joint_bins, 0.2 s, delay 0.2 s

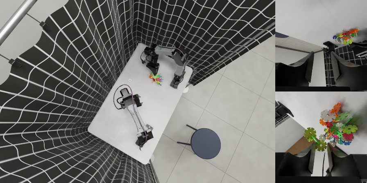R joints -2 102 64 -72 -41 -12, 205 -211 89, -24 66 -71, -6 -74 -67, 30. L joints -33 92 88 -85 18 -83, 187 87 198, -15 -27 -95, 77 -64 6, 44. Camera 118 252 1385, 10 -18 -98, -85 -52 1

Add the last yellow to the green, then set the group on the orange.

128 128 129 128 129 128 0 128 128 128 128 128 128 129
